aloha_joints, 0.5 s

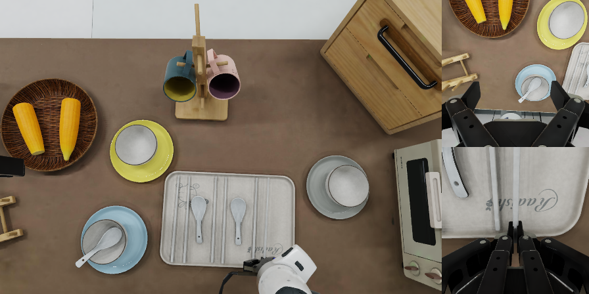R joints 14 -17 28 -156 9 139 41, 286 -125 42, 0 -1 -100, -7 -100 1, 6. L joints 1 -7 -3 -99 -1 91 -3, 512 389 367, 0 0 -100, 5 -100 0, 88. Camera 473 10 904, 15 -2 -99, -1 -100 2
[0.012, -0.126, -0.046, -1.725, -0.022, 1.592, -0.046, 1.00, 0.252, -0.298, 0.486, -2.726, 0.156, 2.420, 0.718, 0.07]

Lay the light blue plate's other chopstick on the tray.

[0.012, -0.126, -0.046, -1.725, -0.022, 1.592, -0.046, 1.00, 0.240, -0.256, 0.492, -2.750, 0.145, 2.479, 0.704, 0.00]
